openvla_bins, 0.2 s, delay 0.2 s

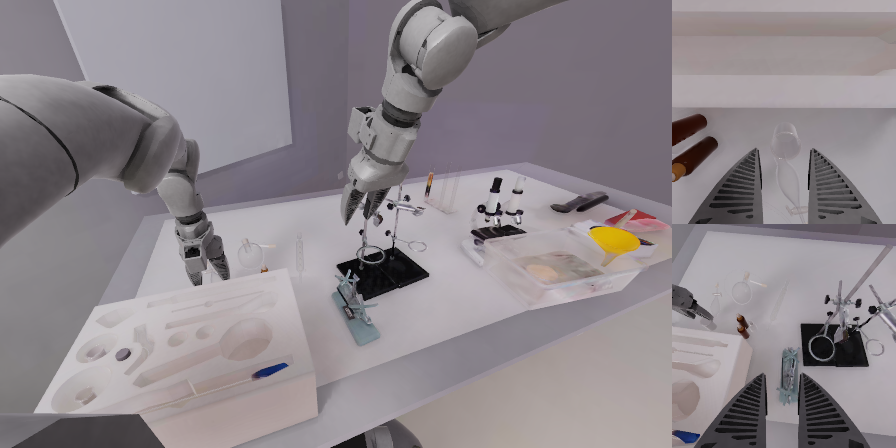R 45 -19 583, -19 58 79, 89 -23 38, 44. L -356 176 791, -4 79 61, -95 16 -27, 65. Base. Camera 636, 0 -87 -50

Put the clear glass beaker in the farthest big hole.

128 128 128 128 128 128 95 127 136 133 128 128 128 140 128 128 128
